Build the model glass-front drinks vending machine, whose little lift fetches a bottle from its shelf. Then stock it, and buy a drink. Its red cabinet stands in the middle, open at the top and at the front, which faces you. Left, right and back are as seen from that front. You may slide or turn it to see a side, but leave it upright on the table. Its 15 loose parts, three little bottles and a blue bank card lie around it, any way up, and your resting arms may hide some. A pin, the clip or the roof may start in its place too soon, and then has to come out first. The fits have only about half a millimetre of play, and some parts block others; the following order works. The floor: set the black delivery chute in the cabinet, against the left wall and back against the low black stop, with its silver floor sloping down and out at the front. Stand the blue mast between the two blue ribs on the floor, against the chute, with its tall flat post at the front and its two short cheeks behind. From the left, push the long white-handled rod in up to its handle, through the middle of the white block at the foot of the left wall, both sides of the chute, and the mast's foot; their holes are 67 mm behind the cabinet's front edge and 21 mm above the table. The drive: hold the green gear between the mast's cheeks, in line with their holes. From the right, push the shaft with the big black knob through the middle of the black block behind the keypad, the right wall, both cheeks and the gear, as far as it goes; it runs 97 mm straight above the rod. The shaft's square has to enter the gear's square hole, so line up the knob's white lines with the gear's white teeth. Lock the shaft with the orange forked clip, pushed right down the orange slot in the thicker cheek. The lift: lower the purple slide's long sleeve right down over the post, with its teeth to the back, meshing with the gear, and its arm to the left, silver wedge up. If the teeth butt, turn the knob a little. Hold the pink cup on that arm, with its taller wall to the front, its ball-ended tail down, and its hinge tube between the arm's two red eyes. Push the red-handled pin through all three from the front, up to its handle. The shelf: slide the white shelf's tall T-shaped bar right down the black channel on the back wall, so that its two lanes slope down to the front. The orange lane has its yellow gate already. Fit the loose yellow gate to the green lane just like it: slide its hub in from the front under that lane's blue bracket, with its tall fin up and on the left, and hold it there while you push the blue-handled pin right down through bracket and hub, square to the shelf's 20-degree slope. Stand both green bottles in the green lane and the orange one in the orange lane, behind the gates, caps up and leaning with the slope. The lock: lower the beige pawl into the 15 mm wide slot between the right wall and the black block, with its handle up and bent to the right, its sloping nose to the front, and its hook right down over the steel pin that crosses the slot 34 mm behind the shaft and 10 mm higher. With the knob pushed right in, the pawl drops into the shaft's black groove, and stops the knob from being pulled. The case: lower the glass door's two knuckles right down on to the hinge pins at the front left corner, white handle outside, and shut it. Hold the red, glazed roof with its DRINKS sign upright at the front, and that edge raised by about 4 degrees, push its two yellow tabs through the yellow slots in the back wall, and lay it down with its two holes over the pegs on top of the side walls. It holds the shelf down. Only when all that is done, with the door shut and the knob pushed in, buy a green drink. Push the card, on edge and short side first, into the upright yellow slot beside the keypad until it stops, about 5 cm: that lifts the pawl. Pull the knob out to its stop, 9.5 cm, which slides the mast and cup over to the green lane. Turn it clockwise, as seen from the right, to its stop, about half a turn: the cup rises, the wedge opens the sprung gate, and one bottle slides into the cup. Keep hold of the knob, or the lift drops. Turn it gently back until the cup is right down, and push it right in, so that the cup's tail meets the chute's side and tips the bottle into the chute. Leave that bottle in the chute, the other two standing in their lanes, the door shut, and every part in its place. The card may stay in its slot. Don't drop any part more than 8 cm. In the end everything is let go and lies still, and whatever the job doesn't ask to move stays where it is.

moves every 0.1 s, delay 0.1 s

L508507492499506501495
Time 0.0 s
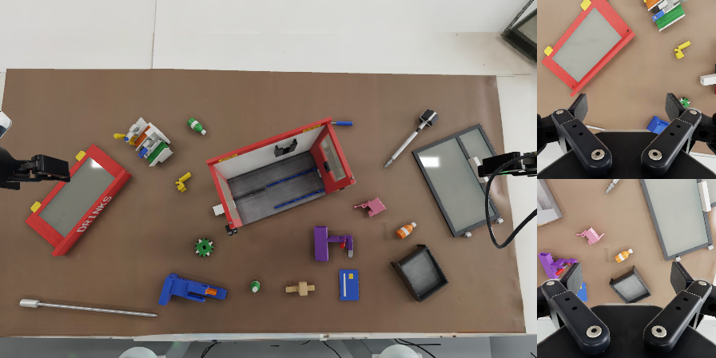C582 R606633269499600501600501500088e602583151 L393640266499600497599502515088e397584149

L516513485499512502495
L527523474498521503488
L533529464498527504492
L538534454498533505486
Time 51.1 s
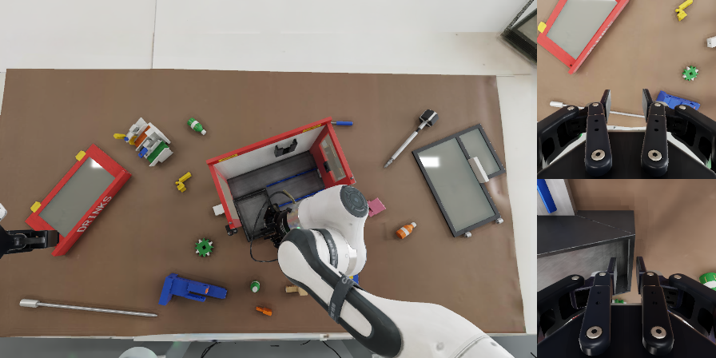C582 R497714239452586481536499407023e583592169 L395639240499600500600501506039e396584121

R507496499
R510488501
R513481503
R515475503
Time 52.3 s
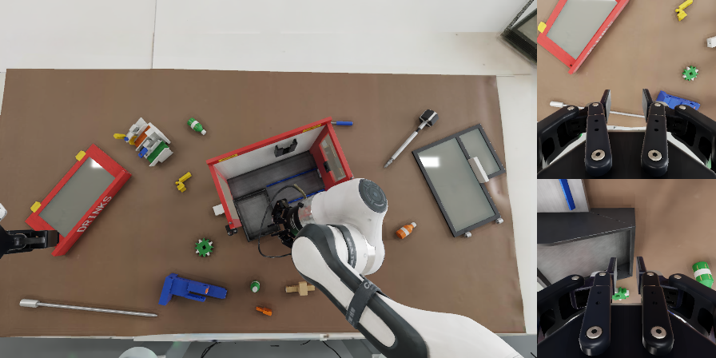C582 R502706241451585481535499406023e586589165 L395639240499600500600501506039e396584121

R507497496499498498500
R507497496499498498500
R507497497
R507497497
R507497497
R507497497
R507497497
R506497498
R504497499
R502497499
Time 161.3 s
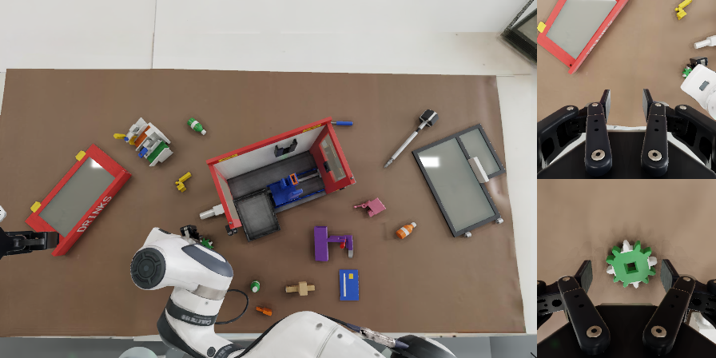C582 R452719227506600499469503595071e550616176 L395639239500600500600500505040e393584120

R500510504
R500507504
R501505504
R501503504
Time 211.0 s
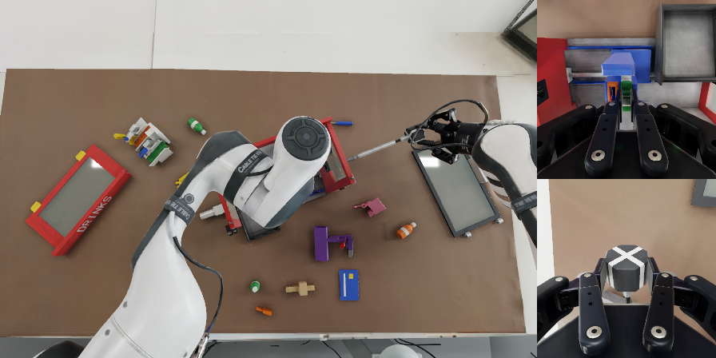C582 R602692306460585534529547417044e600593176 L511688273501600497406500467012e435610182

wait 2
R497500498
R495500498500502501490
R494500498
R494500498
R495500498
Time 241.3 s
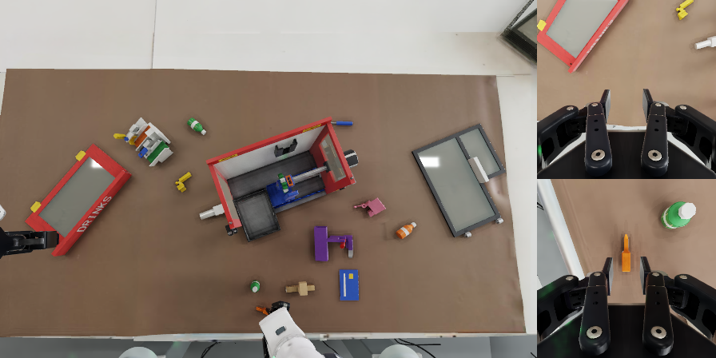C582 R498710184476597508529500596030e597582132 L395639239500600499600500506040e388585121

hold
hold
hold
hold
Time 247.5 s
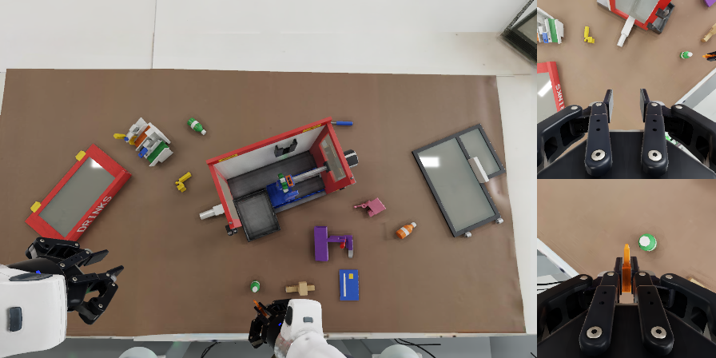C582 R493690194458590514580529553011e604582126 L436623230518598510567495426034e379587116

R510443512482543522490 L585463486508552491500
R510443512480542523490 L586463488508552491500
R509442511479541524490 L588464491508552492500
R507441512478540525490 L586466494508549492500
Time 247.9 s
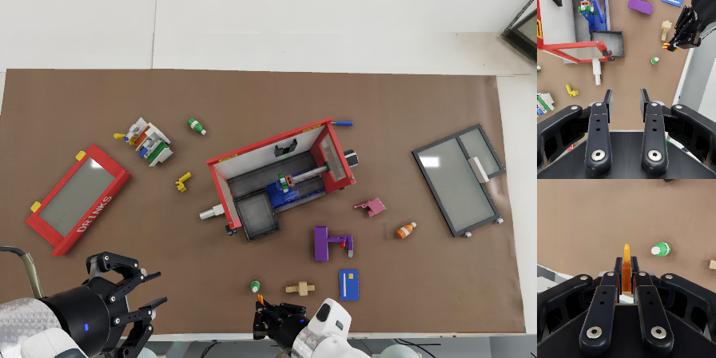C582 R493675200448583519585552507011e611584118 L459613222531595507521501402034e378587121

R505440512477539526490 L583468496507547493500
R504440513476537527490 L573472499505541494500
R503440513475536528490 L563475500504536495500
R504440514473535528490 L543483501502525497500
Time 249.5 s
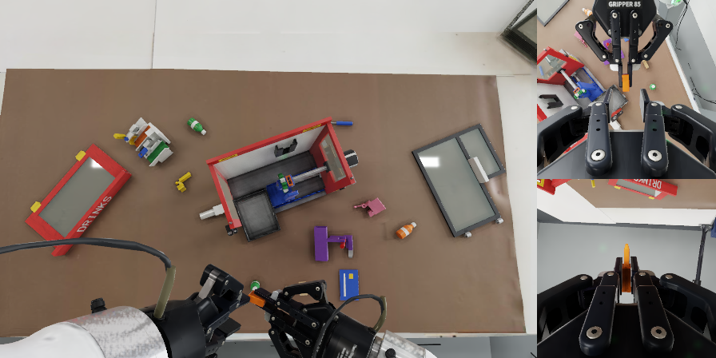C582 R493617219418543537466514407011e617588106 L487602218541591497464513407034e388583135

R508492502499504505490 L508498502498503500500
R508493502500504504490 L507497502498503500500
R508493501500503504490 L507497502499503499500
R507493501500503504490 L507497502499503499500
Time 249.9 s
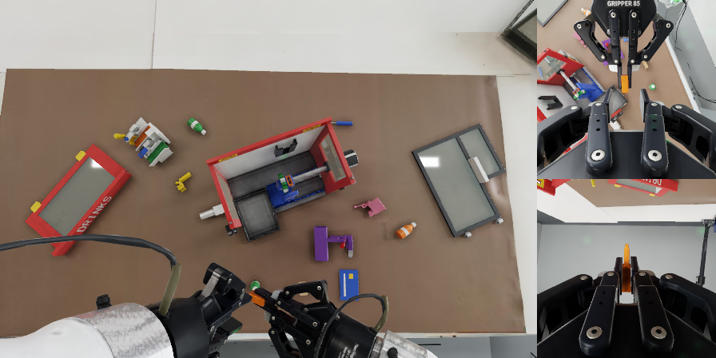C582 R493617219417543537465512407011e617588106 L487602218540592496464512408034e389583135

R507493501500503504490 L507497502499503499500
R507493501501503504490 L507497502499503499500
R507493501501503504490 L507497502498503499500
R507493501501503504490 L507497502498502499500
R507493501501503504490 L507497502
R507493501501503504490 L506497502
R507494500501502503490 L506497502
R505496498 L506497502
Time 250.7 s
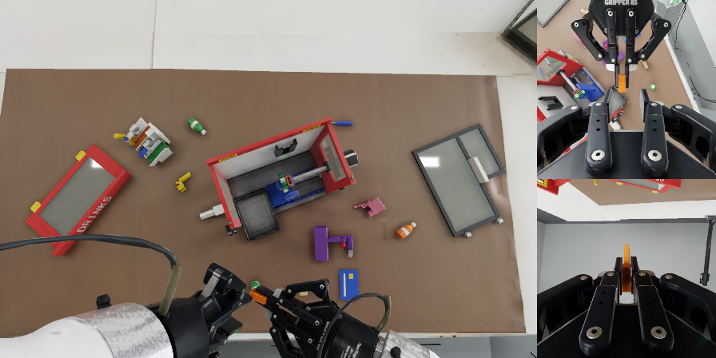C582 R494616220417541539462510408011e617588105 L487602218540591496463512408034e389583135

R504498497 L506497502
R504501498 L507497502
R503502498 L506498503
R503503498 L504499503
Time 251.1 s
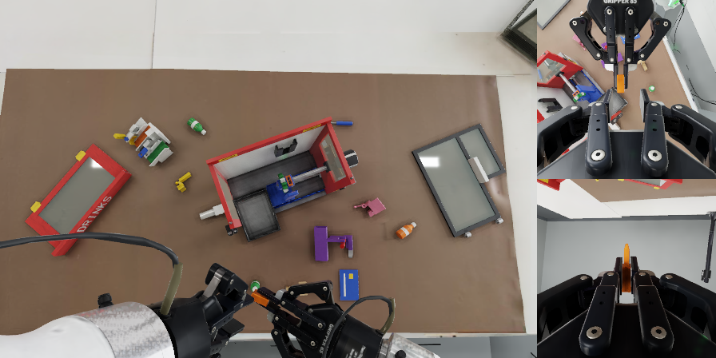C582 R494614220417540539462510408011e617588105 L488601218541591495463512408034e390583136

R503503498 L502499502
R503503498 L501499502
R503503498
R503503498
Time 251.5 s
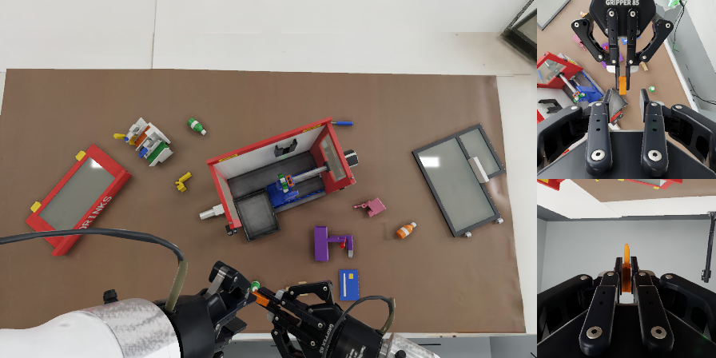C582 R494614220417540539462510408011e618588105 L489601219541591495463511408034e391583136

R503503498
R503502498
R502501498
R501500499
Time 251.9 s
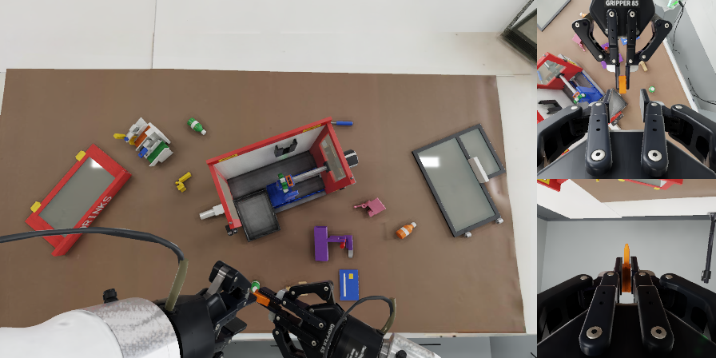C582 R495615220417540539462511408011e618589105 L489601219541591494462511408034e391583137

hold
hold
hold
hold
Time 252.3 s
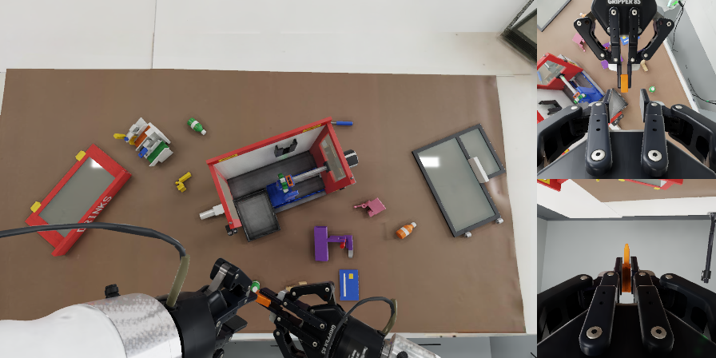C582 R495615220417540539462511408011e618589104 L489601219541591494462511408034e391583137

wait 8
L501503499
L502505500
L503506500
L504509500500500499500
L504511501
L504511501
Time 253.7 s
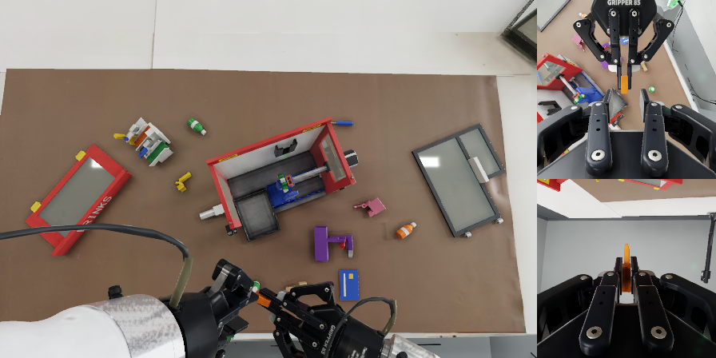C582 R495615220417540539462511408011e618589104 L489602219540591494461511408034e392583137

L505512502
L506512502500499497500
L506511502
L506512502
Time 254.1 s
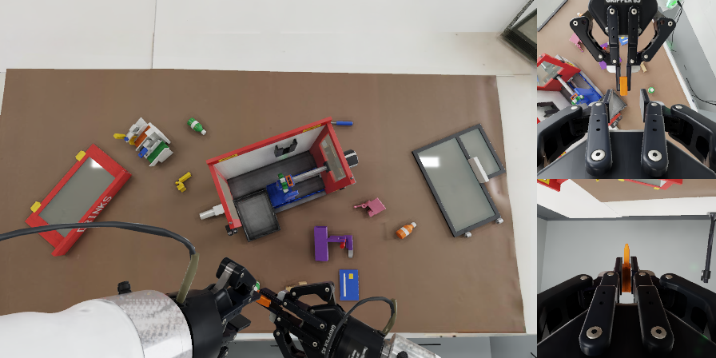C582 R495615220417540539462511408011e618589104 L490604219541591493461510408034e392583137

L506512501
L505510500
L505511500
L505511500
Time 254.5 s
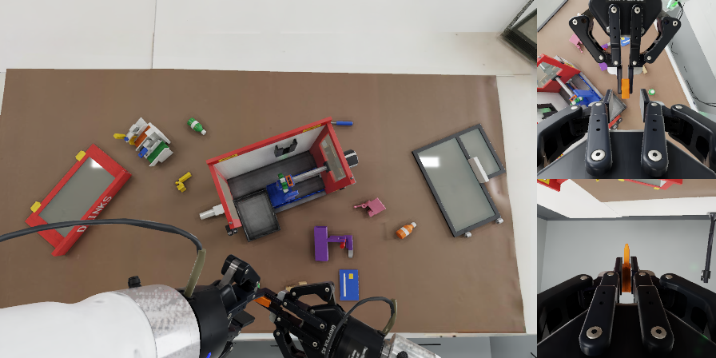C582 R495615220417540539462511408011e618589104 L491606219541591492462509408034e392583137

L505511500
L505511499
L505512499
L504510499
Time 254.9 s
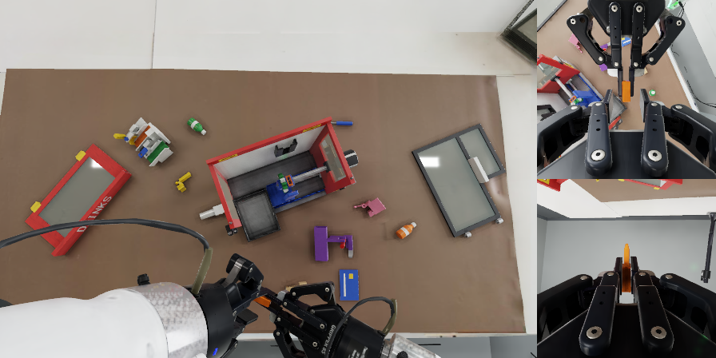C582 R495615220417540539462511408011e618589104 L493608219541591492462509408034e392583137

L503508499
L502506499
L501504499
L500503498
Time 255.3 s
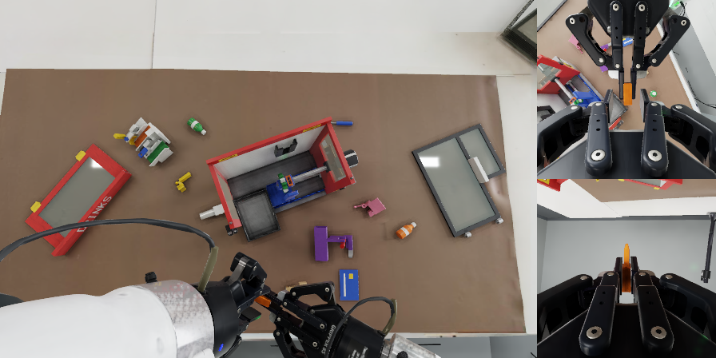C582 R495615220417540539462511408011e618589104 L494610220541591493462510408034e392583137

L498502496
L497500496
L497499496
L497499496
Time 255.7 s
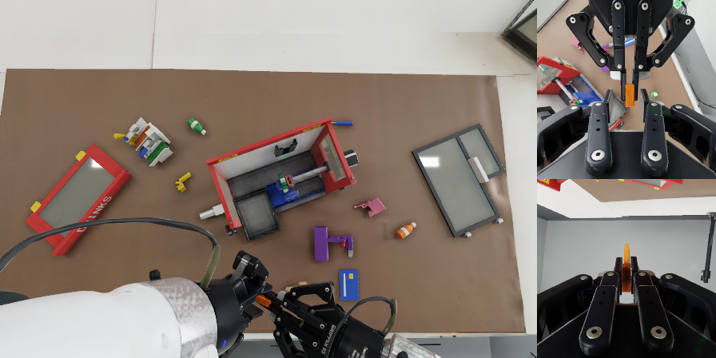C582 R495615220417540539462511408011e618589104 L494611220542591493462510408034e392583137

L497499496
L497499496
L497499496
L497499496
L497499496
L498500497
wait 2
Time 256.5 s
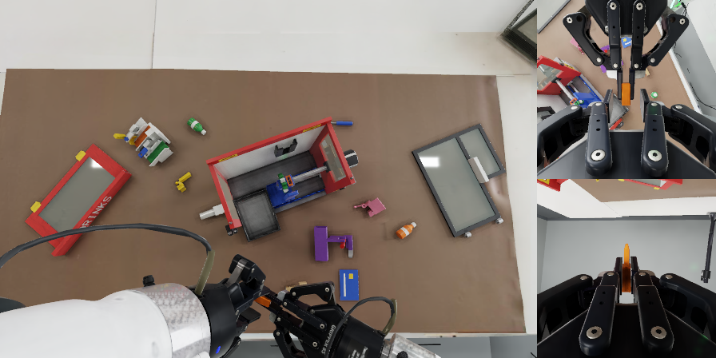C582 R495615220417540539462511408011e618589104 L493610219543590493462511408034e390583135

hold
L502501501
L502500501
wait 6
L501500502500500500466
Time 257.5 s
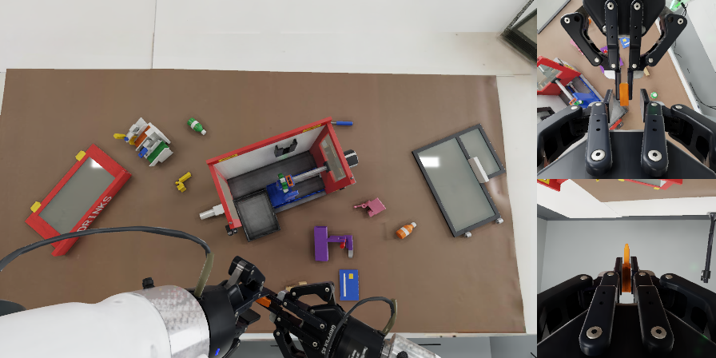C582 R495615220417540539462511408011e618589104 L493610219543590493462511408034e390583135

L501500502500500500466
L501500502500500500467
L501500501500500500483
L500500500500500501490
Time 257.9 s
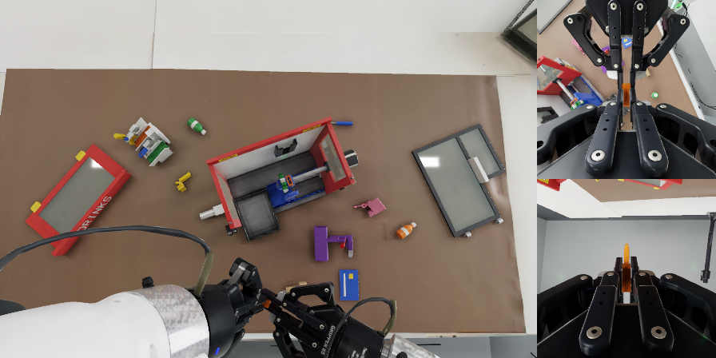C582 R494615219417540539462511408011e618589104 L493610219543590494463512408010e390583135

L500500500500500501491
L500500500500500501491
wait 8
R501501501500500500520
R501501501500500500520
R501501501500500500520
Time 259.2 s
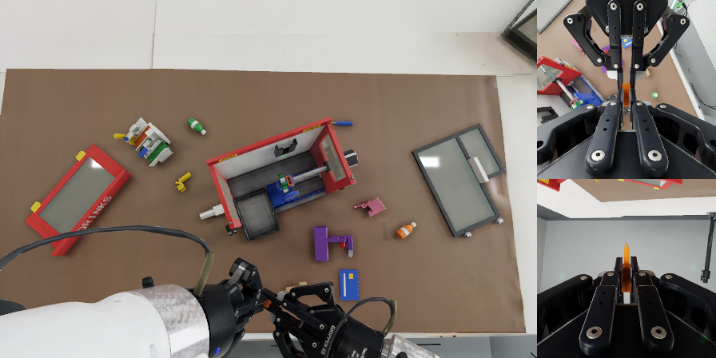C582 R495615220417540539462511408015e618589104 L493610219543590494462512408009e390583135

R500501500500500500510
R499501499 L499499503
R498501498 L499499503
R498501498 L499499503
R498501498 L499499502
R498501498 L499500502
R498501498 L499500502
R498501498 L499500502
R498501498 L499499502
R498501498 L499499502
R507497494 L499499502
R514493492 L499499502
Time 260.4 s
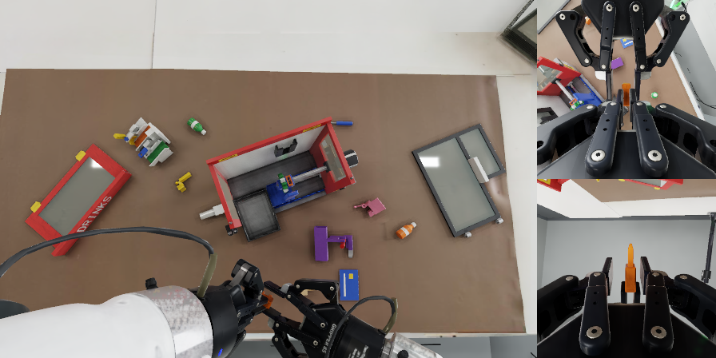C582 R495615220417540539462511408031e619589104 L494610219542590494462511408009e390583135

R519491490 L499500502
R519491489
R521492487
R520493487
R520494488
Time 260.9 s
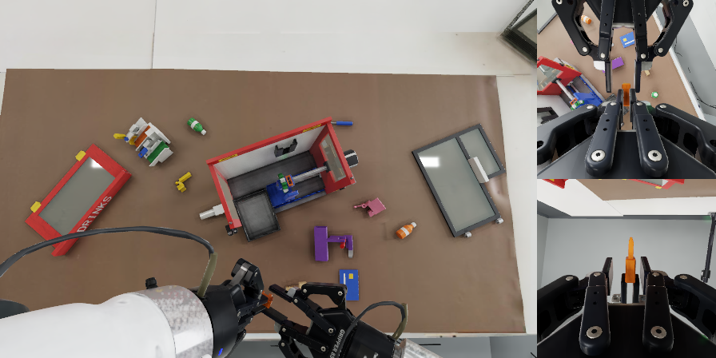C582 R498613219417539540462513409031e620590102 L494610219542590494462512408009e390583135

R519494489
R518495489
R518495489
R518495489
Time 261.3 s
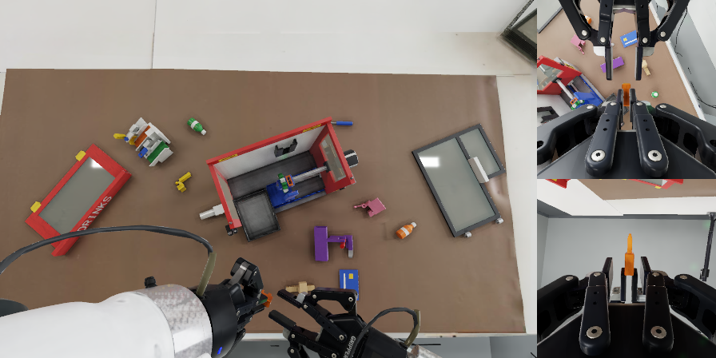C582 R500611218417539540462513408031e621592099 L493610219542590494462512408009e390583135

R516496490
R513497491
R511499492
R510499493
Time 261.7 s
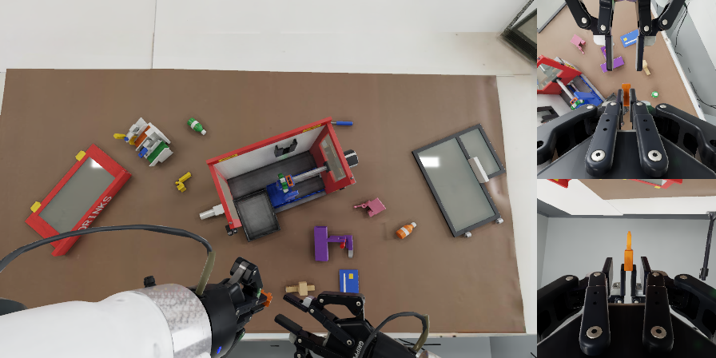C582 R502610216417539540462513408031e622593097 L493610219542590494462511408009e390583135

R509500494
R509499494
R509499494
R509499494
R509499494
R509498494
R508498494
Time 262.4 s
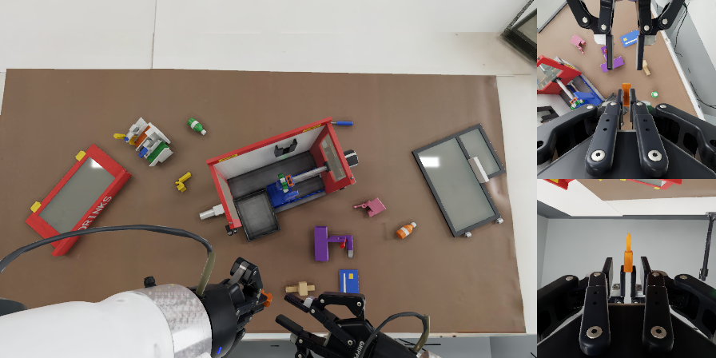C582 R503611216417539540462512408031e622594096 L493610219542590494462511408009e390583135

R506498495
R504499496
R503500498
R503500498
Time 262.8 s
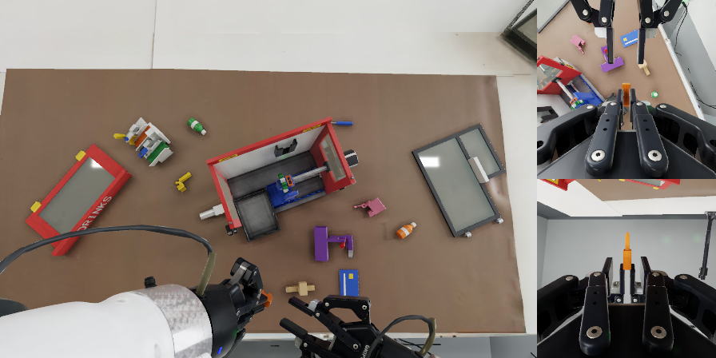C582 R504610215417539539462511408031e623595095 L493610219542590494462511408009e390583135

R502500499
R502500499
R502499499
R502499499
R502499499
R502499499
R502499499
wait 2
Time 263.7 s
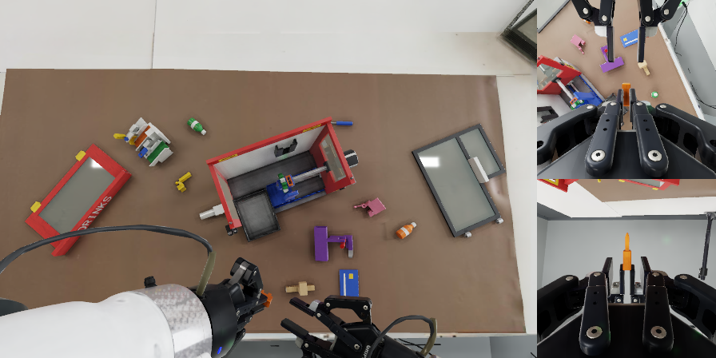C582 R504610215417540539462511408031e623595094 L493610219542590494462511408009e390583135

hold
hold
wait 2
R509504504502494496500 L502506507499492500491
R520507508505488492500 L505512514498484500491
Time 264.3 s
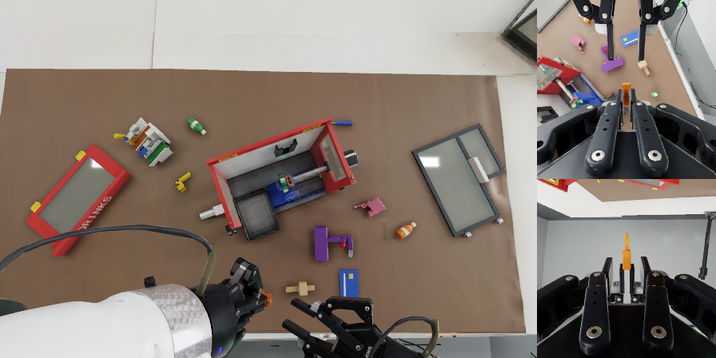C582 R505610215417540539462511408031e624595094 L493610219542590494463511408009e391583135

R534511514508481487500 L509522524498474500491
R543511519511475485500 L511531530498466500491
R549511523514469482500 L513540535497459500491
R552511527516465480500 L512544538496455500491
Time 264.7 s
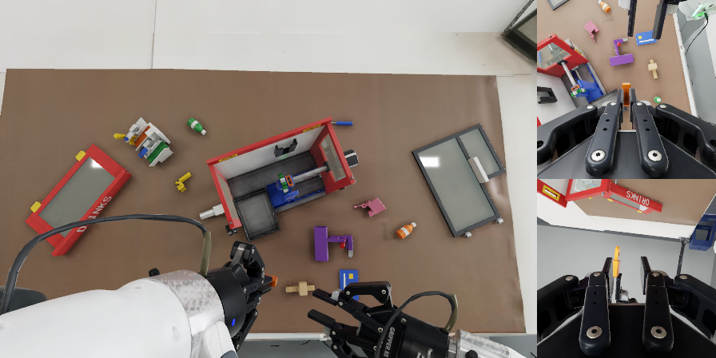C582 R517616217417550526483521404031e626595096 L496615226542591502489507401009e392583136

R552513533516463478504 L511545540496452501491
R551516539516462476500 L510545542496451501491
R549518544516462475505 L511545542497450501491
R547519546516461475500 L511544543497450500491
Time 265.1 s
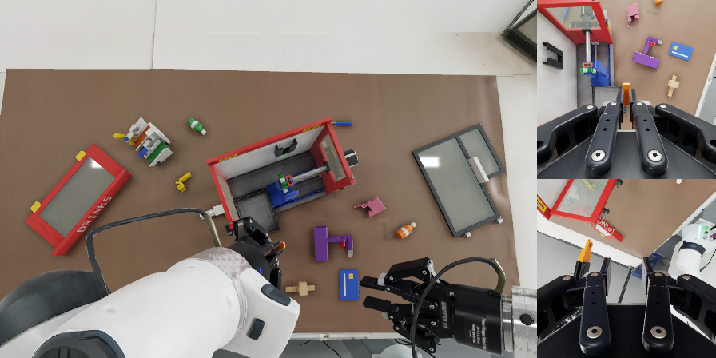C582 R538621220425566505524534409035e627591104 L501627238535592517538502408009e398583138

R546519546516460475500 L512544543497451500491
R546518546516459475500 L511544544496451500491
R546518545516459475500 L512541546496451500491
R547518544516459475500 L514539548497451500491
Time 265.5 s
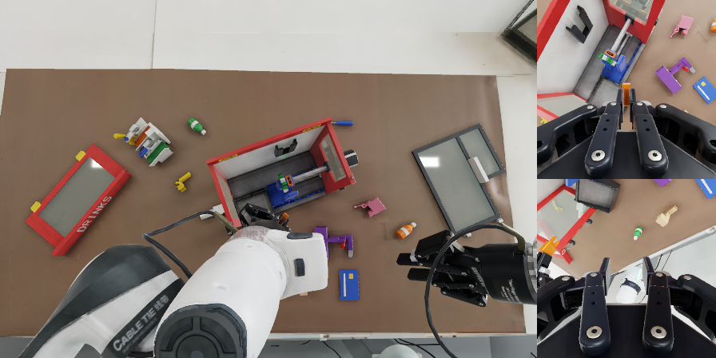C582 R558628229447584492565534432036e621586118 L504641249521594528579500439009e406584144

R548518543516459475500 L516538549497451500491
R548518542516458475500 L516539548496451500491
R544517539514460477500 L516539548495451500491
R539516536513463479500 L516539548494451500491
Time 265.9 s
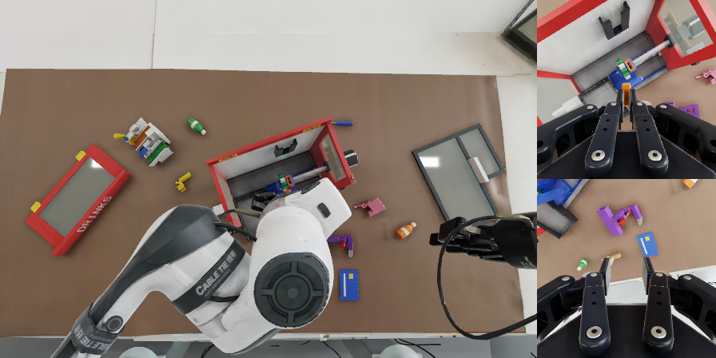C582 R578634238476597491592520467036e617583127 L508653261505595531599499487009e418589156

R531513532511467482500 L515544539495460501491
R524512531510471485500 L514551531497468501491
R509509527507479491500 L510551519498481501491
R497508522505486495500 L505548509499490501491
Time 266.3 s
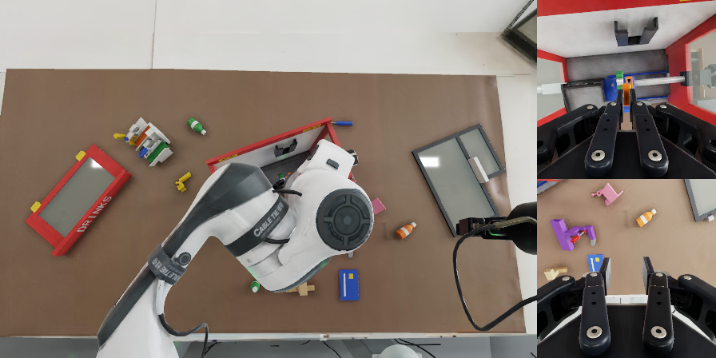C582 R593637243498600497600502497036e615583129 L512670272492596525595500531009e431599170

R489507518503490498500 L500529504500496500491
R487507517503492499500 L498511503
R486507516503493500500 L496501502
R485507516502493500500 L495497501
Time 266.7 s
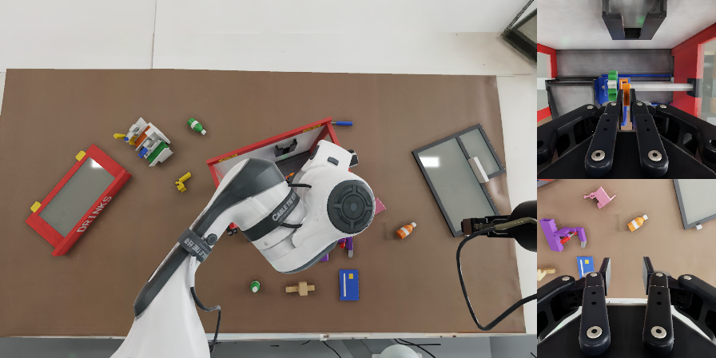C582 R594637244500600498600500500036e615583129 L514678273490597524594501534009e435603173

R485506516502493500500 L495498501
R485506516502493500500 L495498501
R485506516502493500500 L495498501
R485506516502494500500 L495498501
R485506516502494500500 L495498501
R485506516502494500500 L495498499
R485506516502494500500 L495499498
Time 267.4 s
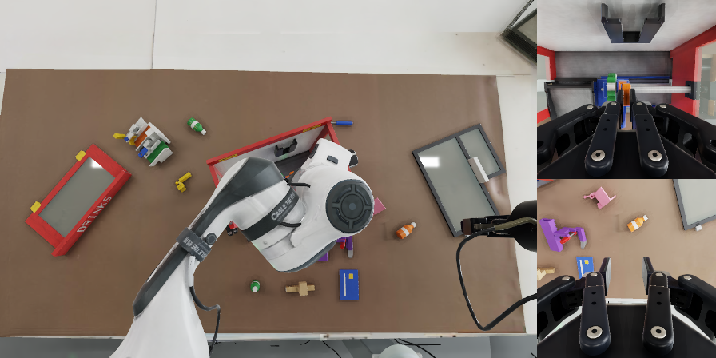C582 R594638244500600498600500500036e615583129 L514677274490596525594500534009e435603173

R485506516502494500500 L495500497
R487506514502495500500 L496500496
R491504510501496500500 L496501496
R496501506 L496501497
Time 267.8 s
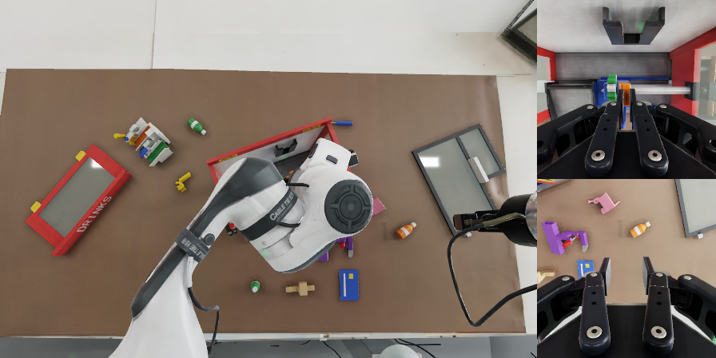C582 R591639247501600499600499505036e614583131 L513677274491596525594500534009e434603173

R499498503 L496501497
R499496502 L496501497
R499496502 L496501497
R499496502 L496501497
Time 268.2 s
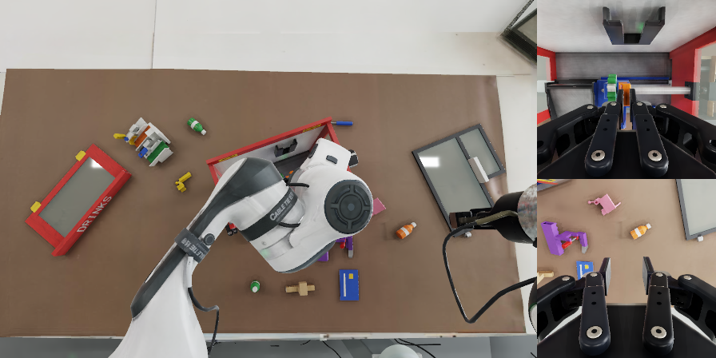C582 R591640247501600499600499506036e614582132 L513677274491596525594500534009e434602173

R499496501 L496501497
R500497501 L497500498
R499498500 L498500499
hold
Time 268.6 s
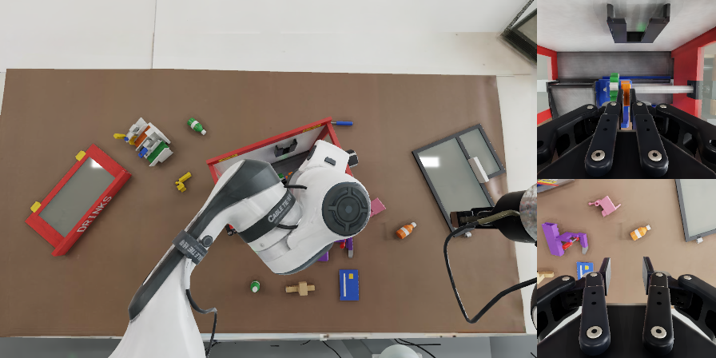C582 R591639248501600500600499506036e614582132 L513677273491596525594500534009e434602172

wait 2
L499503500
L499505500501500501491
L499506500
L500506499
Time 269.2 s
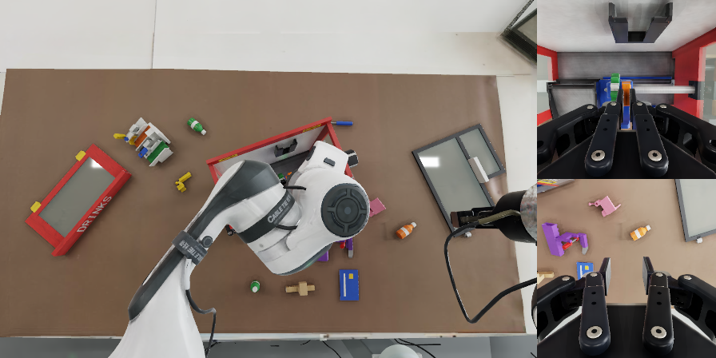C582 R591639248501600500600499506036e614582132 L512678273490596526594500534009e433602172

L501504499
L501502499
hold
hold
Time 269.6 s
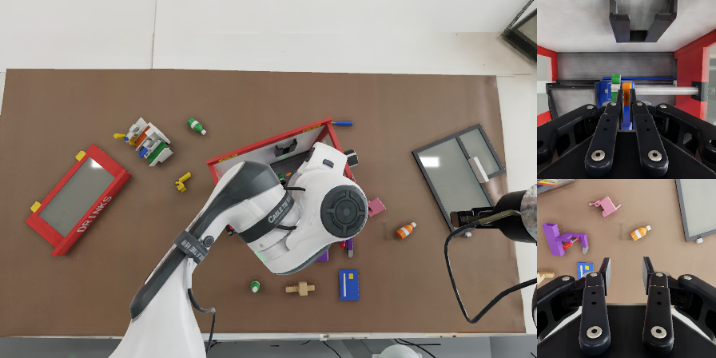C582 R591639248501600500600499506036e614582132 L512679273490596526594501534009e433602172

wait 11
L500502500
L500505500
L500507500
L500510500
L500511500
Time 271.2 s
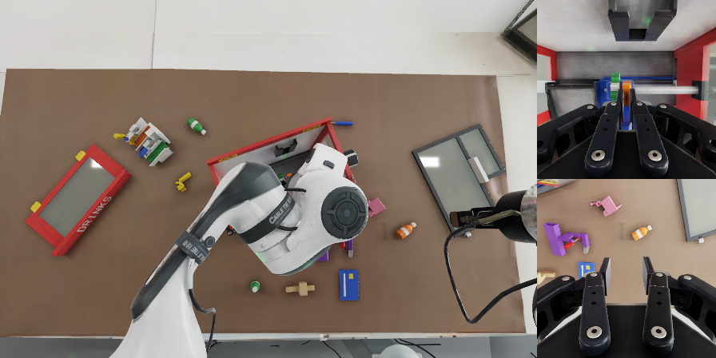C582 R590639248500600500600500506036e614582132 L512680273490596526594501534009e433602172

L500511501
L500511501
L500513500
L500513500
